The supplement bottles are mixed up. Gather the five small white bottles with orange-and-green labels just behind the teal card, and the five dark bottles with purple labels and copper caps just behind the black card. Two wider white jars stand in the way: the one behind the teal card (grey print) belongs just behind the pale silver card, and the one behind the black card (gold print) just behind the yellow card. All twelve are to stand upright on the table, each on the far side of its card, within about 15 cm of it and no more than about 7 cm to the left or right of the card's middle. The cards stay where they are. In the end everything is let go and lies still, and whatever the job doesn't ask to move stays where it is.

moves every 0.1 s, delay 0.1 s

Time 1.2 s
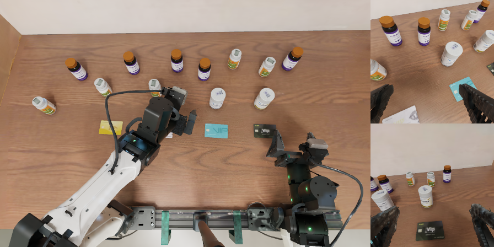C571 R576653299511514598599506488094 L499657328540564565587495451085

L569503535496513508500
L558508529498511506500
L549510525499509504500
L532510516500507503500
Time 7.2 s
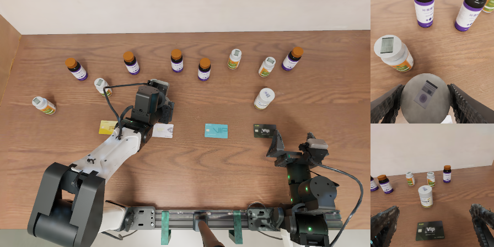C571 R576653299511514598599506488094 L476676338522572566595499470053

L494504496
L497501498
hold
hold
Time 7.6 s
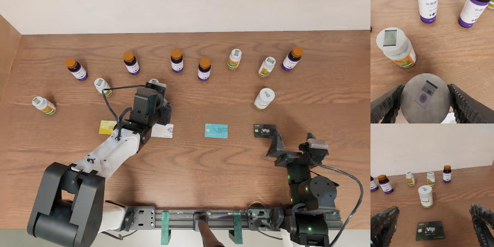C571 R576653299511514598599506488094 L474677337521573566596499471053

hold
hold
hold
hold
hold
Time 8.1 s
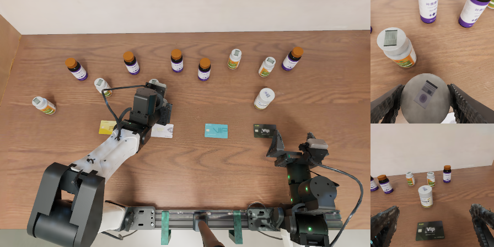C571 R576653299511514598599506488094 L474677337521573566596499471053

hold
hold
L501499500500500500526
L501499500500500500526
L501499500500500500522
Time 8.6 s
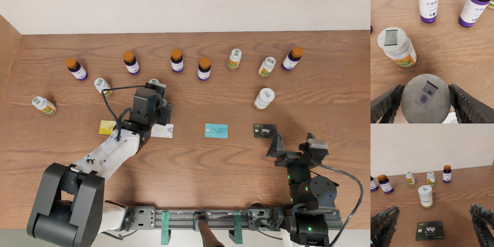C571 R576653299511514598599506488094 L474677337521572566596499471077

hold
hold
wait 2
L501493500
L501486500
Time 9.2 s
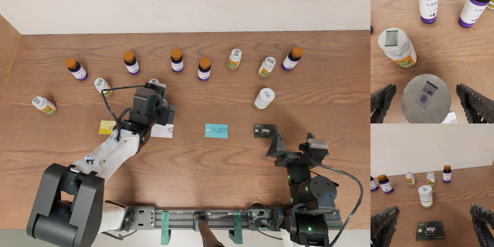C571 R576653299511514598599506488094 L474677336520573565596499471078

L501471505502499499500
L502456512504497499500
L501453522505491498500
L498458529506486498500
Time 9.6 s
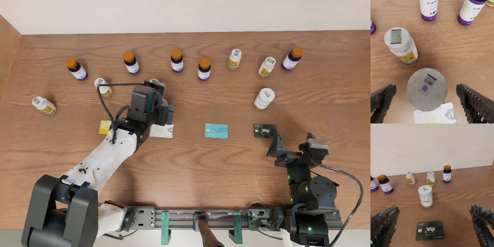C571 R576653299511514598599506488094 L473669336519575564596500473078

L493474534504479499494
L489488537502474499494
L489501535501474500494
L489507531500475500500
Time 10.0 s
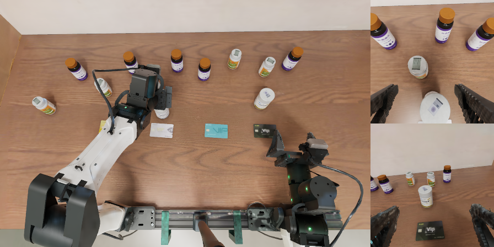C571 R576653299511514598599506488094 L470663346505573569600500493072

L492507523500480500500
L495506519501484499500
L498504513501490500500
L500502509501494500500
